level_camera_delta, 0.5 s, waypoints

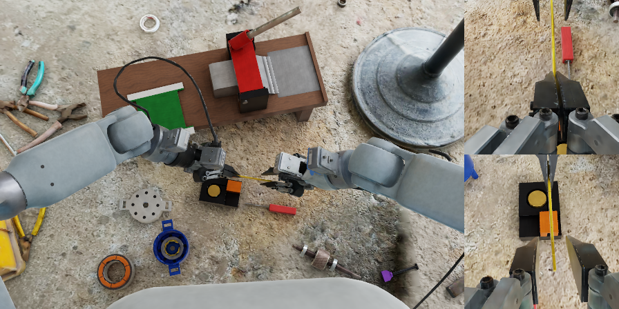R 75 1037 259, -64 76 10, 16 0 99, 23. L 12 1044 269, 73 67 -12, -17 0 -99, 2. Camera 1197, 0 96 29, 100 0 0

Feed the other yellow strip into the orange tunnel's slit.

R495507501499501500501 L500501500500500500498
